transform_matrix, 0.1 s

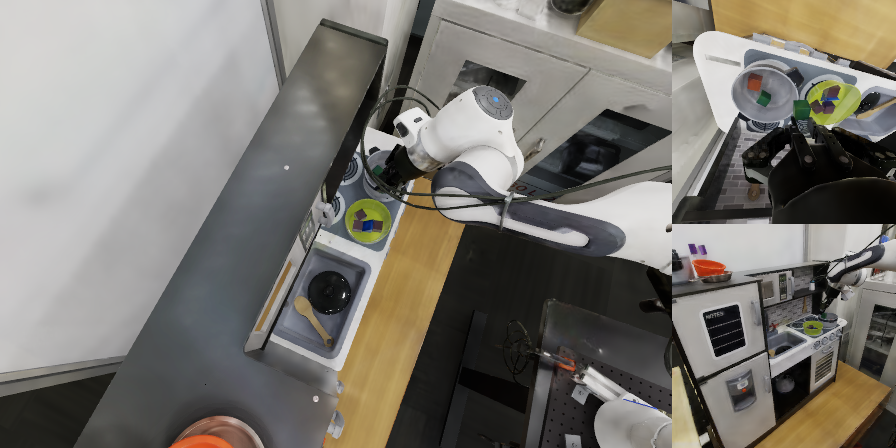R 763 -330 106, 37 11 -92, -21 98 3, 24. Camera 744 28 841, 11 -28 -95, -93 -36 0
matrix: -0.904 -0.206 0.375 0.763 -0.178 0.978 0.108 -0.330 -0.389 0.030 -0.921 0.106; gripper: 0.024

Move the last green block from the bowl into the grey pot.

matrix: -0.906 -0.189 0.380 0.761 -0.155 0.981 0.119 -0.361 -0.395 0.049 -0.917 0.107; gripper: 0.000
